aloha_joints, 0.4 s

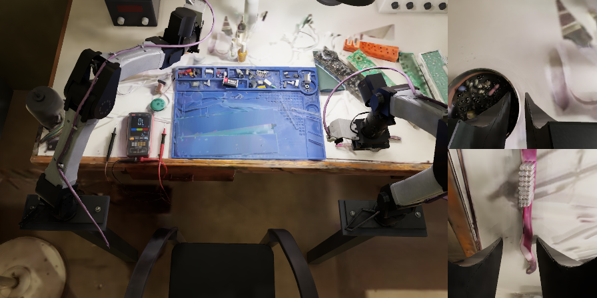R joints 12 85 43 -50 0 -83, 206 -424 14, -4 -1 -100, 100 8 -4, 38. L joints -34 140 106 3 -15 -4, 560 107 41, 83 -24 -50, -32 -95 -7, 16. Camera -251 6 1006, 40 0 -92, 2 -100 1
[-0.591, 2.437, 1.844, 0.054, -0.263, -0.079, 0.19, 0.207, 1.481, 0.744, -0.877, 0.007, -1.448, 0.44]

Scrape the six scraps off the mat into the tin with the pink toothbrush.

[-0.607, 2.396, 1.924, -0.113, -0.219, -0.091, 0.18, 0.209, 1.394, 0.899, -1.087, 0.010, -1.454, 0.53]
